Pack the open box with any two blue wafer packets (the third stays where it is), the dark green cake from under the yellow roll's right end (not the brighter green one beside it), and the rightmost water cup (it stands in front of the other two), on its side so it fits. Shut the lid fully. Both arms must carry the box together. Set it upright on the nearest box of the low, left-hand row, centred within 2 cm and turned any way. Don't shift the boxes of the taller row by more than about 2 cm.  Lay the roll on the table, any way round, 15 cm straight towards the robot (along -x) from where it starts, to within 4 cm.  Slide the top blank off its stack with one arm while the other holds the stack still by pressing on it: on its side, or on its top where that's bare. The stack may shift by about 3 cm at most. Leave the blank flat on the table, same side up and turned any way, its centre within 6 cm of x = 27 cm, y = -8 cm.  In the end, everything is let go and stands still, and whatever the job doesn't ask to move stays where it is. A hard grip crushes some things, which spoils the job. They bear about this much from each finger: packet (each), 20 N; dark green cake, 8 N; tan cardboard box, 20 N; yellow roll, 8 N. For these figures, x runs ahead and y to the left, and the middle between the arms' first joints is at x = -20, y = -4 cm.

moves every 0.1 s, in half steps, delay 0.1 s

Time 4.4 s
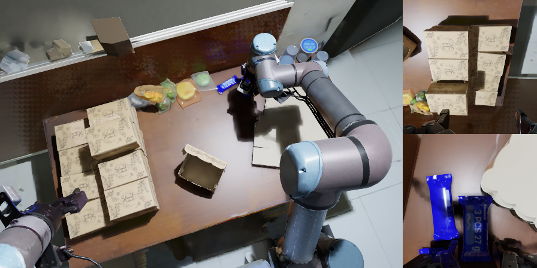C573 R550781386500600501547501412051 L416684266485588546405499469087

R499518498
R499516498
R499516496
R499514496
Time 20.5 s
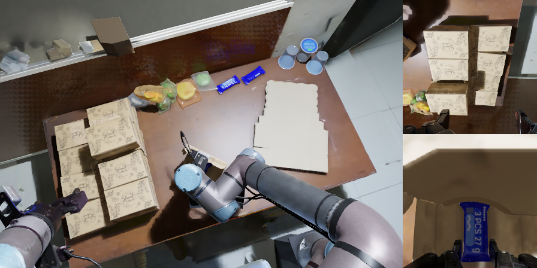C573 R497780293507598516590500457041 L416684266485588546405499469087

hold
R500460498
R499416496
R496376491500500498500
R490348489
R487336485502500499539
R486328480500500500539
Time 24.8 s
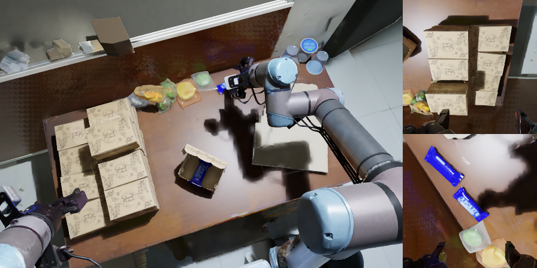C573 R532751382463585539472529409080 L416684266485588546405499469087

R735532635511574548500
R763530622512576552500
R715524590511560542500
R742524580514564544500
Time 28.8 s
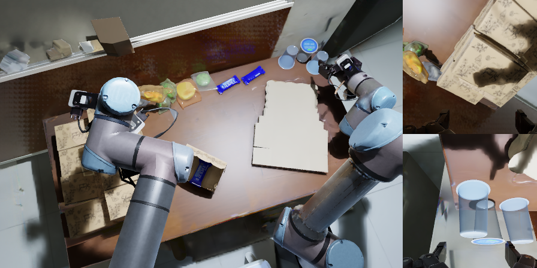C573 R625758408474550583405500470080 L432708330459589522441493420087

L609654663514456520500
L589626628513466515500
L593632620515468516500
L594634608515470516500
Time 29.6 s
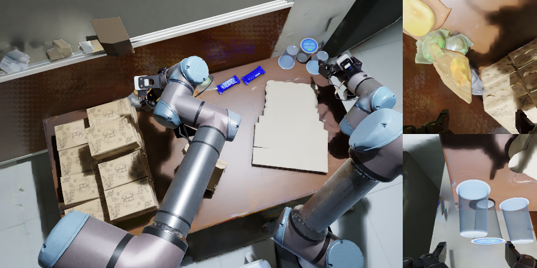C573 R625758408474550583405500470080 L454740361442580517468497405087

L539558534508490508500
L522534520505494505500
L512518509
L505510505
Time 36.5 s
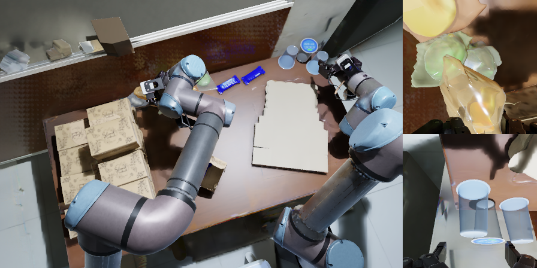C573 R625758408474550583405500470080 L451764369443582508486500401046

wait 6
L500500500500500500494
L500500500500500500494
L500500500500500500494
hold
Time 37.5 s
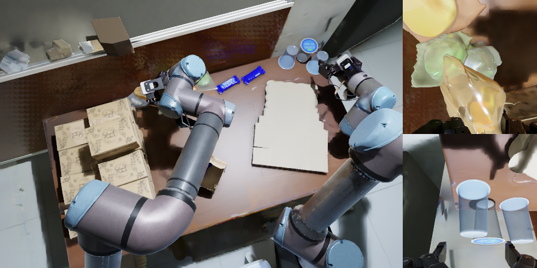C573 R625758408474550583405500470080 L451764369443582508486500401044

hold
hold
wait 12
L500500500500500500505
L500500500500500500505
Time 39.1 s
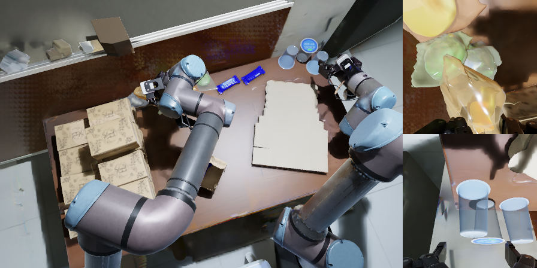C573 R625758408474550583405500470080 L451764369443582508486500401039

L500500500500500500505
L500500500500500500505
hold
hold
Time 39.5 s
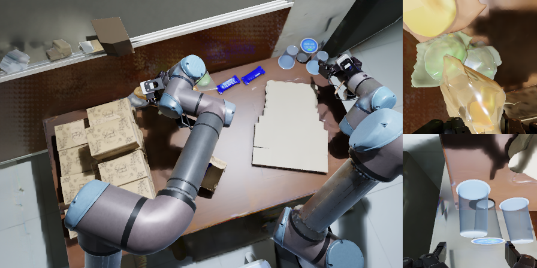C573 R625758408474550583405500470080 L451764369443582508486500401045

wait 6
L500500500500500500493
L500500500500500500493
L500500500500500500493
hold
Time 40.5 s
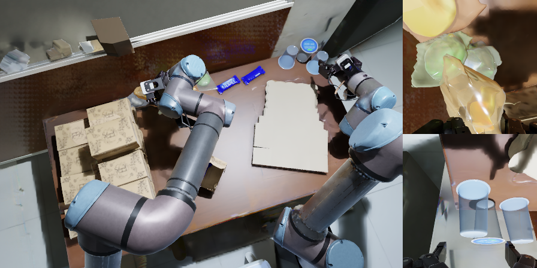C573 R625758408474550583405500470080 L451764369443582508486500401042

hold
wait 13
L509472478500496500500
L517446455500492500500
L521446445500490500500
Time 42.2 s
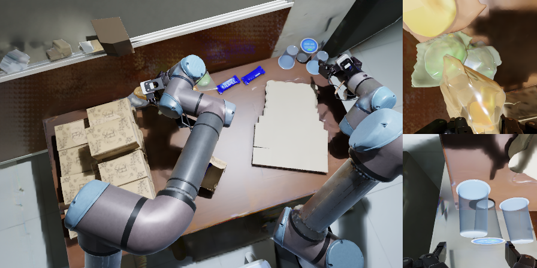C573 R625758408474550583405500470080 L451763369443582508486500401038

L520456441500490500500
L520472443500490500500
L517482446500490500500
L516490448500490500500
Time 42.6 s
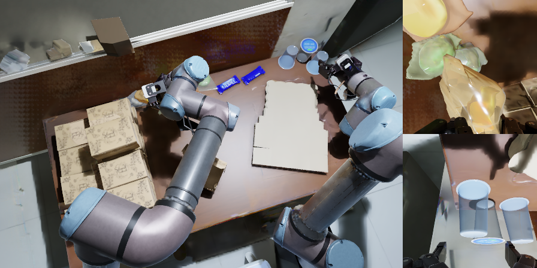C573 R625758408474550583405500470080 L454758362443582506490500400038

L514492450500490500500
L512496458500492500500
L512502460498492500500
L512508460498492500500
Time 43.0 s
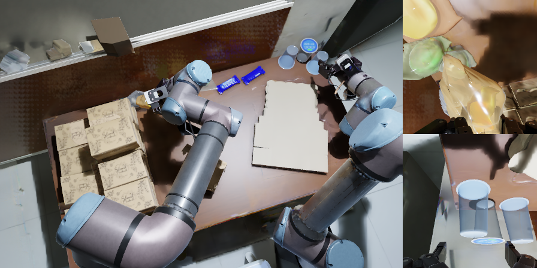C573 R625758408474550583405500470080 L456757356443582504494500400038

L512514458498492500500
L512516456500492500500
L513518454500492500500
L513520454500492500500
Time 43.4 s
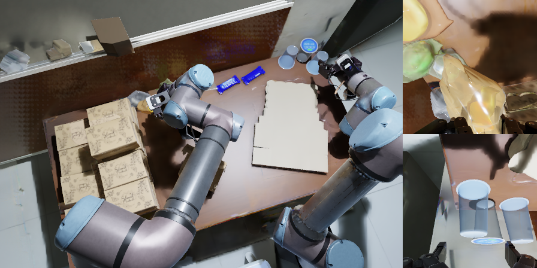C573 R625758408474550583405500470080 L457758352443582501497500400038

L512520456500492500500
L512518460500494500500
L511522462
L511524463
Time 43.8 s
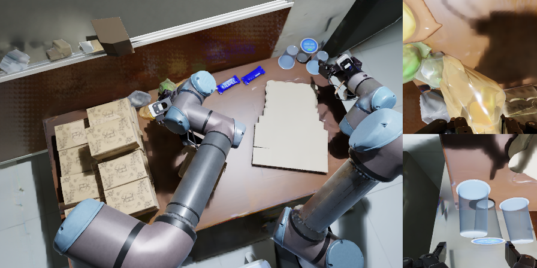C573 R625758408474550583405500470080 L458760346443582500500500400038

L510528465500496500500
L512532466
L512534466
L512534466
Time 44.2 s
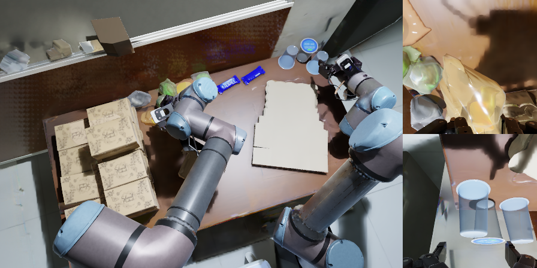C573 R625758408474550583405500470080 L460764342443582499502500400038

L510532465
L509528469500498500500
L508528475
L507528479
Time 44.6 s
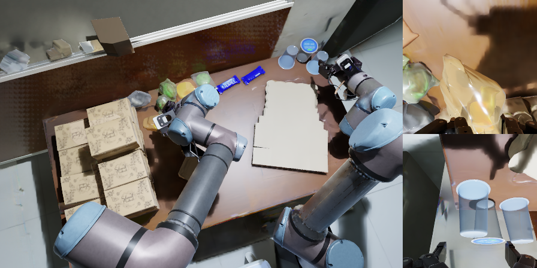C573 R625758408474550583405500470080 L461768338443582498502500400038

L506528485
L503528486
L503528488
L503528488
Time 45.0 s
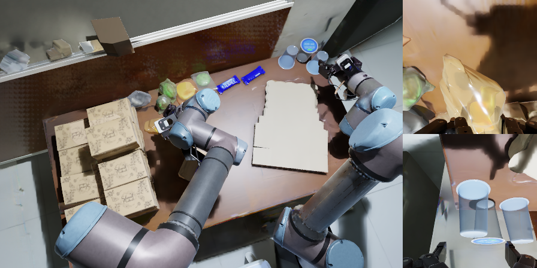C573 R625758408474550583405500470080 L462770336443582498503500400038

L502526490
L502524490
L502522492
L502520492
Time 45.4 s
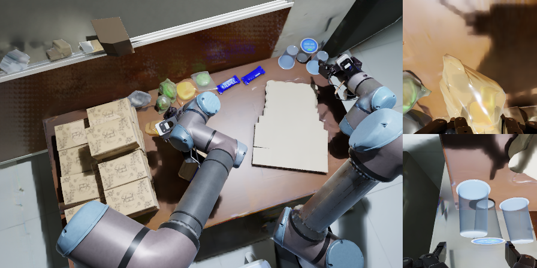C573 R625758408474550583405500470080 L462773335443582498503500400038

L502518492
L501516494
L501516494
L501514494
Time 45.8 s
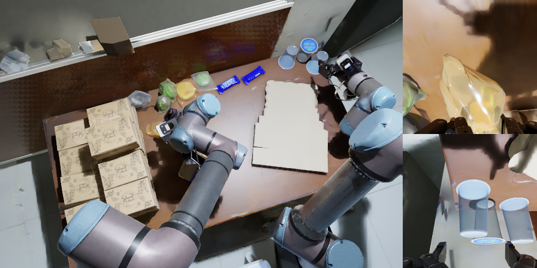C573 R625758408474550583405500470080 L462775335443582498503500400038

L501514494
L501512494
L501512496
L501512496
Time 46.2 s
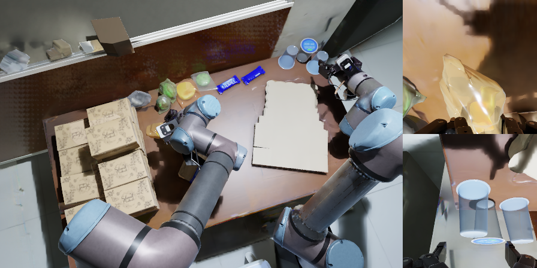C573 R625758408474550583405500470080 L463776334443582498503500400038

L501512496
L501512496
L501512496
L501512496
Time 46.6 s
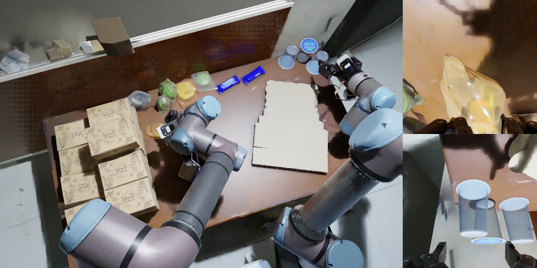C573 R625758408474550583405500470080 L463777334443582498503500400038

L501510494
L501510494
L501510496
L499508496
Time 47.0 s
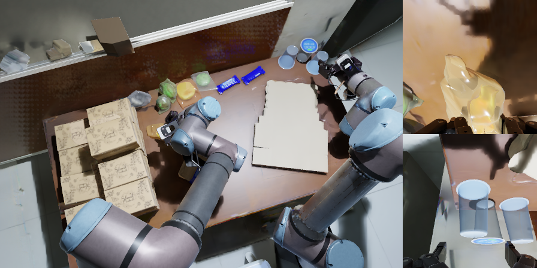C573 R625758408474550583405500470080 L463778333443582498503500400038

L499506498
L499504498
L499504498
L500504498
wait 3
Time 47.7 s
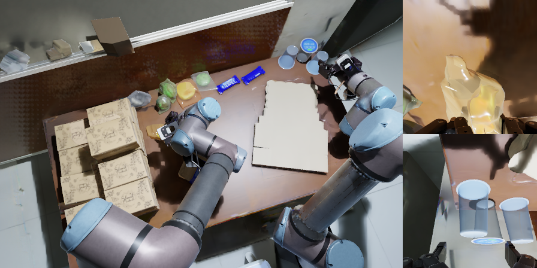C573 R625758408474550583405500470080 L463779333443582498503500400038

hold
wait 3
L500500500500500500523
L500500500500500500524
L500500500500500500523
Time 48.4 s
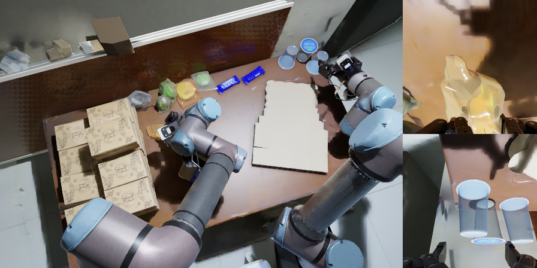C573 R625758408474550583405500470080 L463779333443582498503500400038

L500498500500500500524
L498498500500500500513
L498498500
L498498500
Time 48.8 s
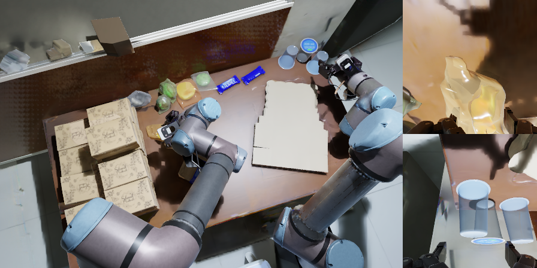C573 R625758408474550583405500470080 L463779333443582498503500400062

L498498501
L500498502
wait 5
L502462500
L506426501
L506392510
L508368516
L508358529
